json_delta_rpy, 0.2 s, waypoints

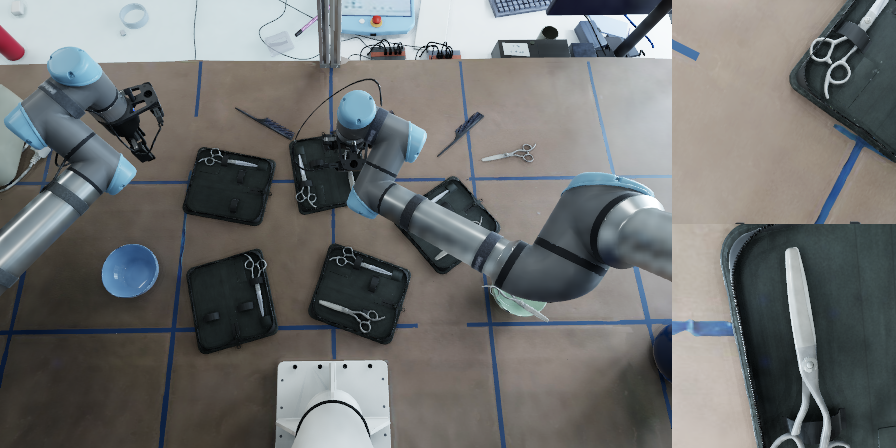R 679 -54 31, 22 2 -98, -2 100 1, 67. L 654 467 111, 0 0 -100, -90 -43 0, 72. Camera 149 1 1041, 29 -1 -96, -3 -100 1

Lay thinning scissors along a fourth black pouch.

{"right": {"position": {"x": 0.0, "y": -1.1, "z": 13.8}, "rotation": {"roll": 0.1, "pitch": 0.2, "yaw": -0.2}, "grip": 0.76}, "left": {"position": {"x": 0.3, "y": 0.0, "z": 0.2}}}
